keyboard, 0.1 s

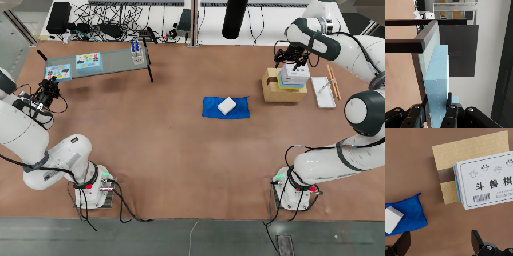R 499 851 718, -1 100 -9, 98 -1 -20, 88. L -759 984 728, 20 1 98, -1 -100 1, 27. Camera 1159, 2 91 40, 100 -2 0

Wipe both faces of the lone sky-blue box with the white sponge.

R> a11 f9 s2 e2 L> r11 s2 x26
